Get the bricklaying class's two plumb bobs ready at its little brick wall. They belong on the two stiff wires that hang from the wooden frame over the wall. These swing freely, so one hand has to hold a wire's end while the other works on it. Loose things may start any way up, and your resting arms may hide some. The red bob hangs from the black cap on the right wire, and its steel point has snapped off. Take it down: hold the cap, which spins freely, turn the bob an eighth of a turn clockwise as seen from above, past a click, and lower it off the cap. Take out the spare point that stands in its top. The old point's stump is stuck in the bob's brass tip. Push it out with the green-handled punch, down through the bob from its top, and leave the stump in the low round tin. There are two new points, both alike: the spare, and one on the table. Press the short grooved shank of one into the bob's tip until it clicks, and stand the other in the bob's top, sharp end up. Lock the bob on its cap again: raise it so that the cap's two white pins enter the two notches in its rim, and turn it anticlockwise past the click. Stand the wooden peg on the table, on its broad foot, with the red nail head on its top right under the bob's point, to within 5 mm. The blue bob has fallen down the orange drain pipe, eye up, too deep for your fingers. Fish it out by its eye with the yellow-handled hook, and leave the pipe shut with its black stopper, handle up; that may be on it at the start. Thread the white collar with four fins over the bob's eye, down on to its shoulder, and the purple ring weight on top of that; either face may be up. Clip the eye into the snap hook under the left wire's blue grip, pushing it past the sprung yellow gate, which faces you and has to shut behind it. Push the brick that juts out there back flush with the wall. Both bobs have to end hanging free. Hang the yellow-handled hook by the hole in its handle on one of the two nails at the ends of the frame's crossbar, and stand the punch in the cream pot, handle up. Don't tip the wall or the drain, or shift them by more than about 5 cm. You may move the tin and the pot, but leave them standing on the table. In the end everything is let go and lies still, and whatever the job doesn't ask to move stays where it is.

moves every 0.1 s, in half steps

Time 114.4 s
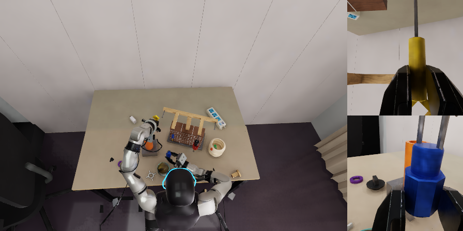C555 R489763358413499550550497587030e565748315 L474716387526564572406501533016e449698319

R501508497 L494502516
R501508497 L498502514
R501506497 L496502515
L495502509
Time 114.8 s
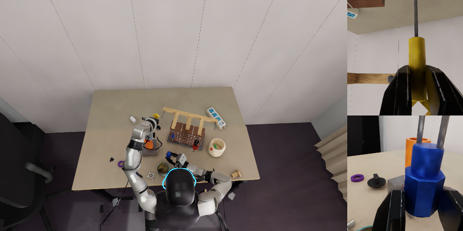C555 R489764358413500550550498587030e565749315 L474716390526564572406502533016e452698321

L495502504
hold
hold
hold
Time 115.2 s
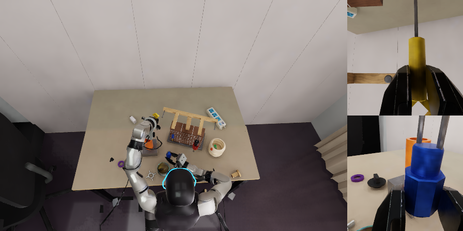C555 R489764358413500550550498587030e565749315 L474716391526564572406502533016e453698321

hold
hold
hold
hold
